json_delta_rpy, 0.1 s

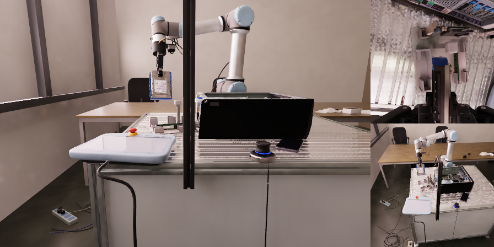R 335 -408 270, 33 4 -94, 92 20 33, 25. Camera 1559 -277 255, -98 0 -20, 0 100 0

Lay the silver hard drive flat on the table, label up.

{"arm": {"position": {"x": 0.0, "y": -0.1, "z": -0.4}, "grip": 0.00}}
